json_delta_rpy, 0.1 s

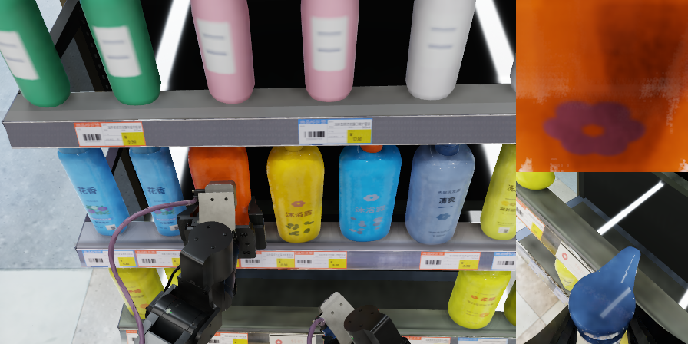R 214 -19 121, 61 48 -63, 69 -71 14, 32. L 314 156 364, 99 1 -17, 2 -100 3, 79. Camera -246 5 1077, 66 11 -74, 7 -99 -8

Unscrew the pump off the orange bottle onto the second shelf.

{"right": {"position": {"x": 15.3, "y": 0.2, "z": -14.8}, "rotation": {"roll": 1.0, "pitch": -0.3, "yaw": -3.4}, "grip": 0.00}, "left": {"position": {"x": 4.4, "y": 0.0, "z": -7.7}, "rotation": {"roll": 0.4, "pitch": -2.2, "yaw": -0.2}, "grip": 0.44}}
